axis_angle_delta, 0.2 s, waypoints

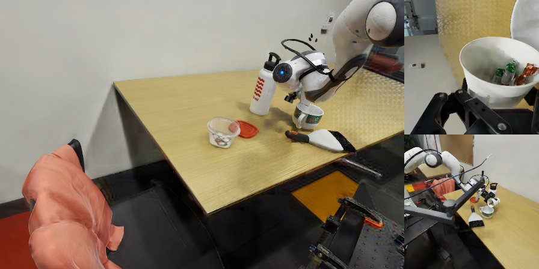R 564 -620 140, 3 -91 -42, 4 42 -91, 76. Camera 254 521 541, 48 -68 -55, -75 -64 14

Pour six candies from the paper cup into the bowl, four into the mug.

position: -0.4 -0.6 -0.3; rotation: -0.33 -0.95 -0.01 0.9; gripper: 7.5
